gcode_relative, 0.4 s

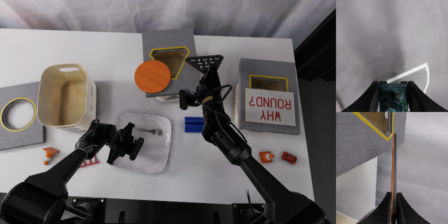R 460 -109 249, 89 -1 -46, 46 5 89, 5. L 243 171 35, -6 -15 -99, -91 42 -1, 33. Camera 148 3 859, 29 2 -96, 4 -100 -1

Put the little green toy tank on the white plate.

T1 G91 G1 X0.0 Y0.0 Z0.0 A0.0 B0.0 C0.0 S0.0
T2 G91 G1 X-0.1 Y0.0 Z0.3 A0.0 B0.2 C-0.4 S51.2
